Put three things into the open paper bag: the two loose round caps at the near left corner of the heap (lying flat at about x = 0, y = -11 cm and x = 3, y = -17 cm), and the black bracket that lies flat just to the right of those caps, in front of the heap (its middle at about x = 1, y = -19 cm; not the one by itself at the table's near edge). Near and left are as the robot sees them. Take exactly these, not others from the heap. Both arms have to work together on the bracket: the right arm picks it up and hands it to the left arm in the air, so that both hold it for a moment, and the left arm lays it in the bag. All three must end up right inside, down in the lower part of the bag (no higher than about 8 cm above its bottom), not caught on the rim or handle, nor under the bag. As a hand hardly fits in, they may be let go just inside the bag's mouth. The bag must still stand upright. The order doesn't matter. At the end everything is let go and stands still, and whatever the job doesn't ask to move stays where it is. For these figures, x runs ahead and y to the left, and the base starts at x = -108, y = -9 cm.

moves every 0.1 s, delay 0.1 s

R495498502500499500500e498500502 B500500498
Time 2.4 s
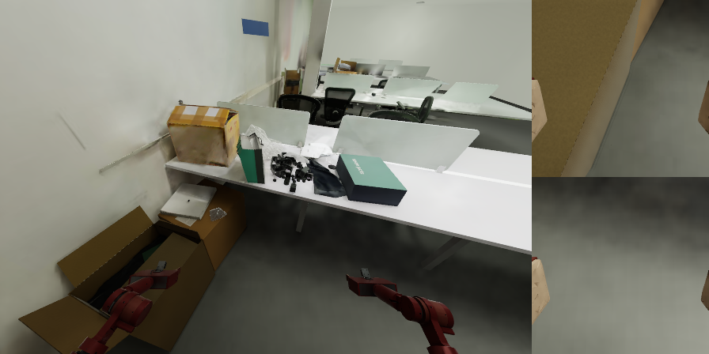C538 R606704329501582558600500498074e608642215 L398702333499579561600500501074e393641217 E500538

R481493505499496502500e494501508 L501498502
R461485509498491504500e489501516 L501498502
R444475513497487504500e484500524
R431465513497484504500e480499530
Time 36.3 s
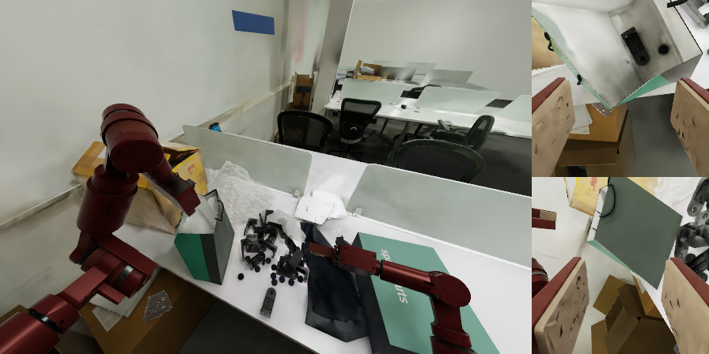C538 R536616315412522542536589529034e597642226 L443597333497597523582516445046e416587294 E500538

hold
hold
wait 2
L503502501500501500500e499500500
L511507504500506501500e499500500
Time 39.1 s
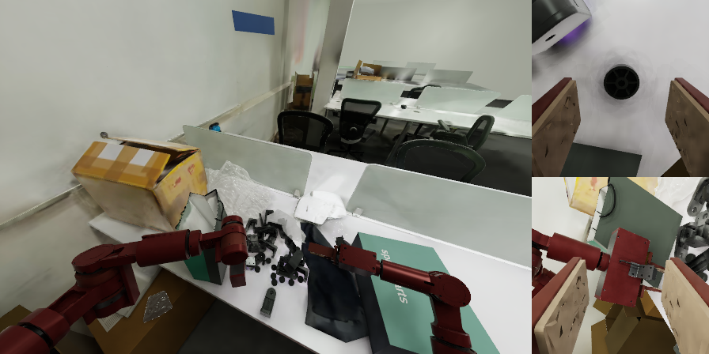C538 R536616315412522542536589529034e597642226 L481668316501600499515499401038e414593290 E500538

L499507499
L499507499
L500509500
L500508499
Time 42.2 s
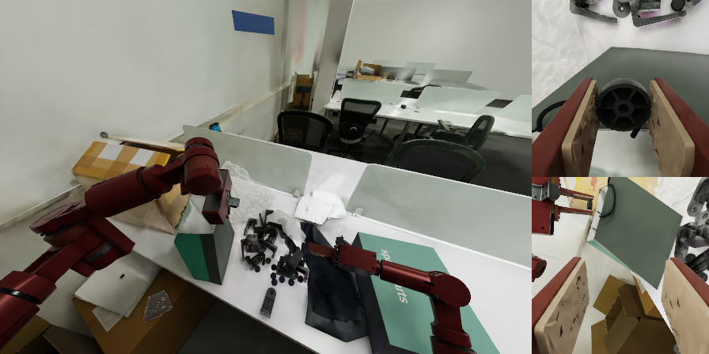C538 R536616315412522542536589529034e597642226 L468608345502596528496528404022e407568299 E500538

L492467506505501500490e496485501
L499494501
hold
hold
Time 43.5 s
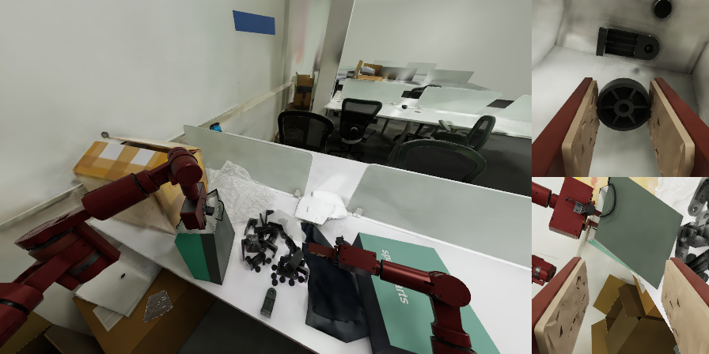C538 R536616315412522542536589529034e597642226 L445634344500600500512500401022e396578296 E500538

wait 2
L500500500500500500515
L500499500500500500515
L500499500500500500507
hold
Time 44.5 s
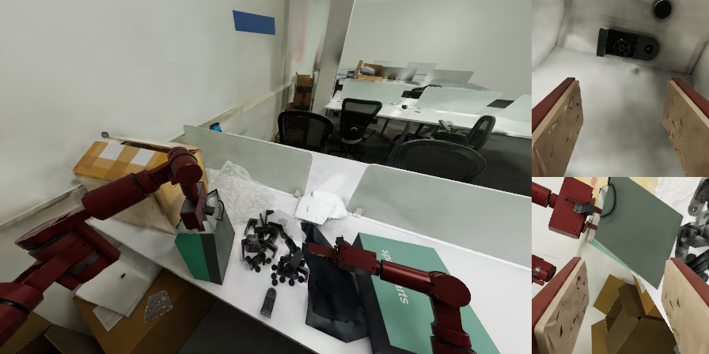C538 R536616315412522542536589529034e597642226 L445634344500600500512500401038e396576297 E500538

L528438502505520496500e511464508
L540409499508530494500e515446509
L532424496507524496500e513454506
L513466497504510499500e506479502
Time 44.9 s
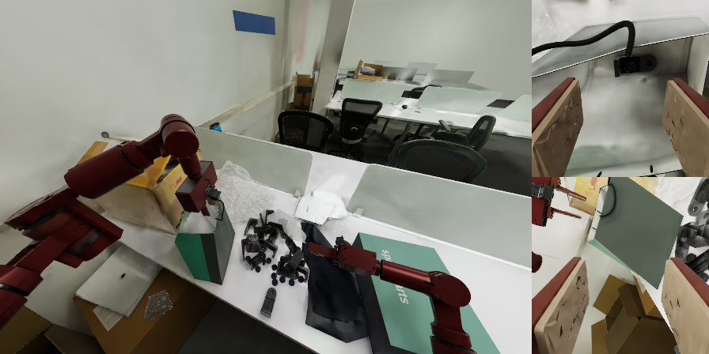C538 R536616315412522542536589529034e597642226 L457608344507600506482507402038e400564299 E500538

L502494499
hold
hold
hold
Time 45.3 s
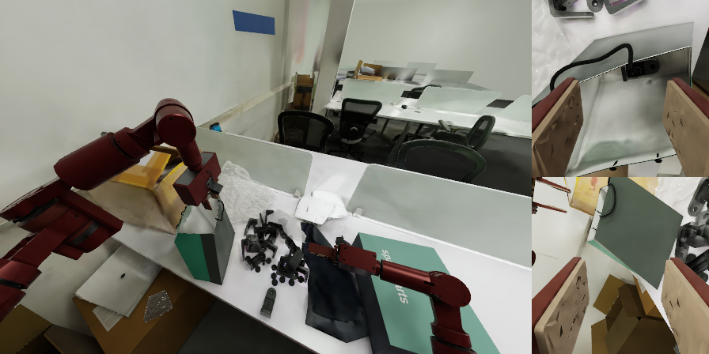C538 R536616315412522542536589529034e597642226 L459603343508599508476509403038e402560299 E500538

L507509499499502501500e505502500
L524533495498509502500e518509500
L542561487496518503500e532519498
L553582479496524505500e544526495
L559592471497528505500e550529490
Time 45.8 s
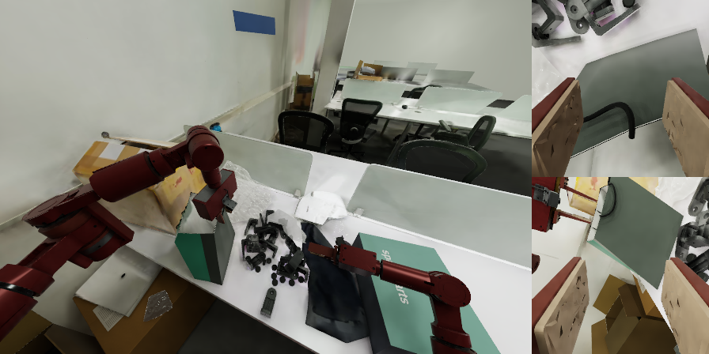C538 R536616315412522542536589529034e597642226 L472621340505600503457505410037e411565298 E500538

L556591465497529504500e551530486
L547579466499526502500e544527483
L537560471501521501500e534521485
L523535481501513500500e522513489
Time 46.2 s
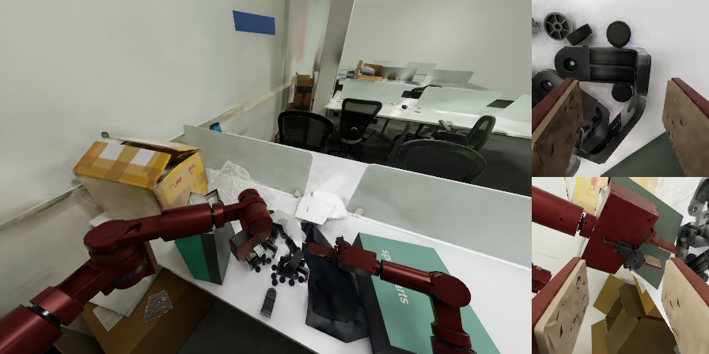C538 R536616315412522542536589529034e597642226 L494657326500600499425500434037e430576293 E500538

L508513492500504500500e508505496
L501502499
hold
hold
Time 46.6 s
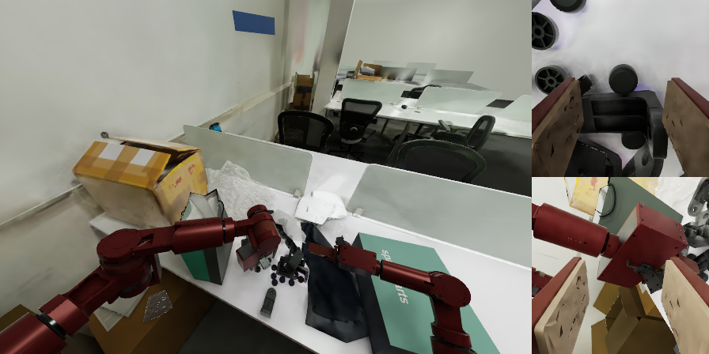C538 R536616315412522542536589529034e597642226 L498663323500600500420500440037e435579291 E500538

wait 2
L500505498500505500500
L500510497500509500500
L501511497500509500493
L501511497500509500493
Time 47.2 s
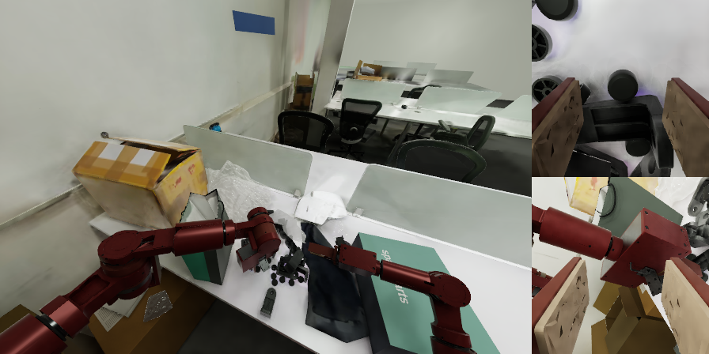C538 R536616315412522542536589529034e597642226 L498666322500600500415500447035e435580290 E500538

L500512498499505500500
L500512499
L500511499
L500511500
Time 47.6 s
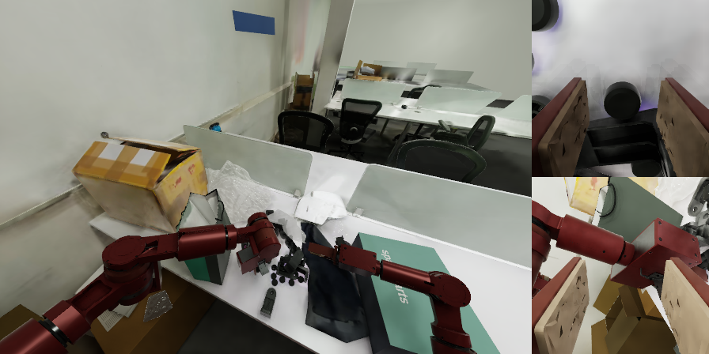C538 R536616315412522542536589529034e597642226 L498671321500600499412500453032e436583289 E500538

L500510500
L501507500
L500505501
L499504502
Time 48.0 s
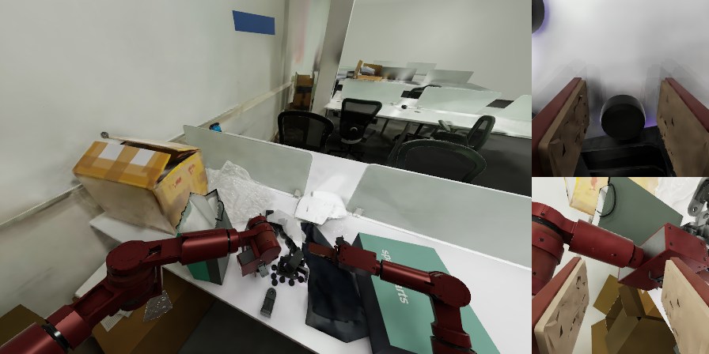C538 R536616315412522542536589529034e597642226 L498674322500600499412500452032e437585288 E500538

L499502501e500496501
Le500495502
L500500501501500500469
L500500501501500500469
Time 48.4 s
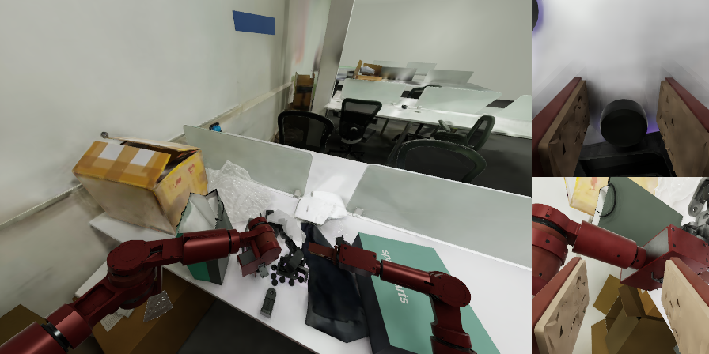C538 R536616315412522542536589529034e597642226 L498675321500600499412500453026e438584288 E500538

L500500501500500500480
L500500500500500500480
L500500500500500500480
L500494500
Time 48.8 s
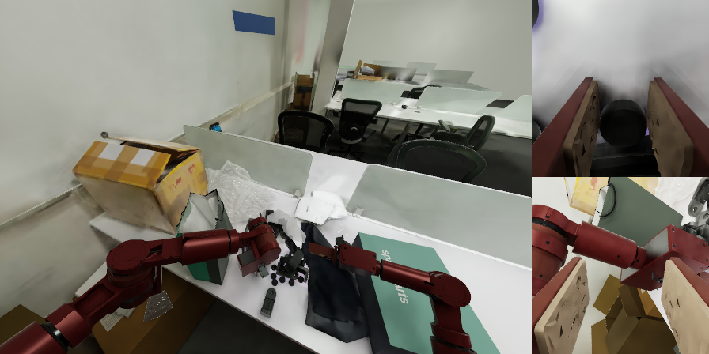C538 R536616315412522542536589529034e597642226 L498675322500600499412500453021e438584288 E500538

L500488500
L500492501
L500492501
L500488500
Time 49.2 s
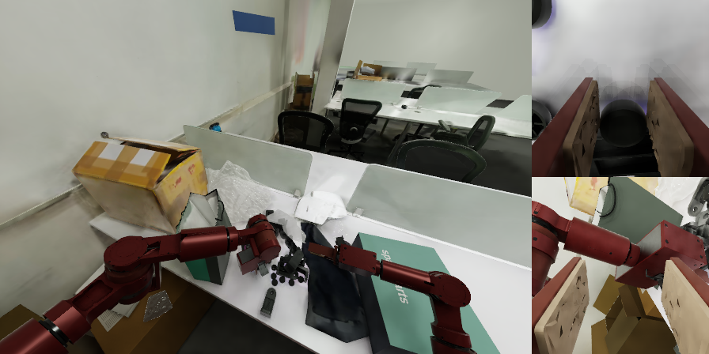C538 R536616315412522542536589529034e597642226 L498672322500600500412500453021e437582289 E500538

L500492500
L500492500
L500488501
L500492501
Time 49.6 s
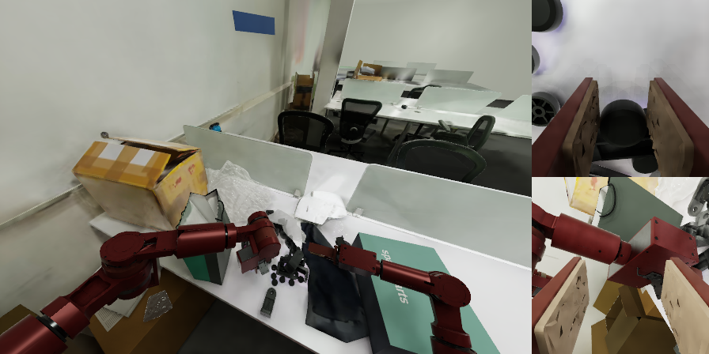C538 R536616315412522542536589529034e597642226 L498668322500600499412500453021e436580290 E500538

L500492500
L500488500
L500492501
L500498501
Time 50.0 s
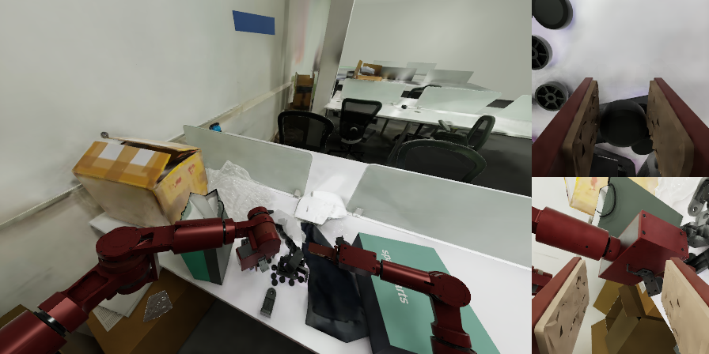C538 R536616315412522542536589529034e597642226 L498664322500600500412500453021e435578291 E500538

hold
hold
L495492506500497500490e497497502
L483472521500488500490e487489507
L469447537501479499490e476478513
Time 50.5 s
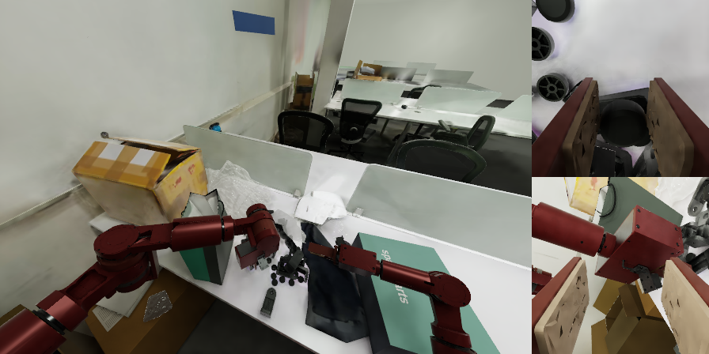C538 R536616315412522542536589529034e597642226 L496660324500600499414500449021e432575292 E500538

L455424546501472498490e465469515
L444408547501467497490e459463514
L440398540501467496490e457459511
L440399530501470494490e458460506
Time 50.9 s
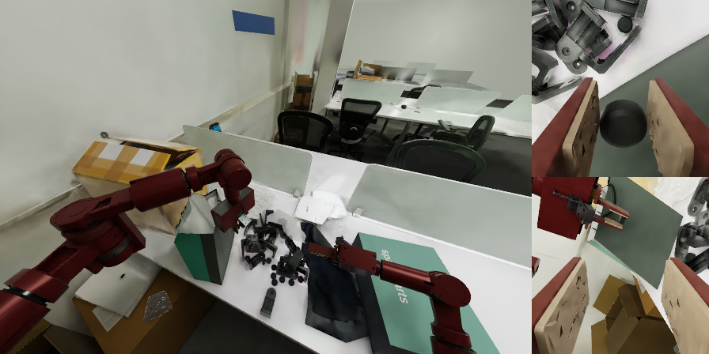C538 R536616315412522542536589529034e597642226 L476626342504600500445502417021e418563298 E500538

L444410518501474493490e460466502
L455430509500480495490e470474499
L473458503500488497490e483483499
L491484501500496498490e492494499
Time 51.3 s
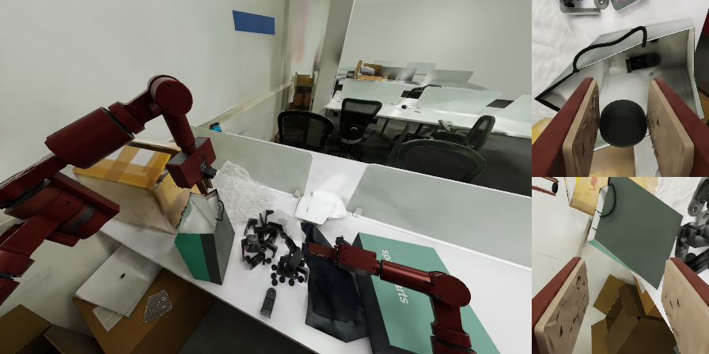C538 R536616315412522542536589529034e597642226 L454592349511599504478506403021e403550299 E500538

L498497501
hold
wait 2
L499527508499494501490e504515501
L494587521496480505490e514546502
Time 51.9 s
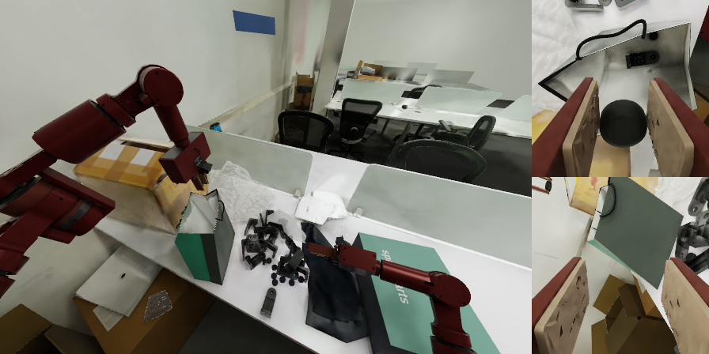C538 R536616315412522542536589529034e597642226 L453592350512599504482506402021e403551299 E500538

L487630521494473509490e522567498
L486609508496480509490e518557495
L493547500498493504490e508524496
L499509500
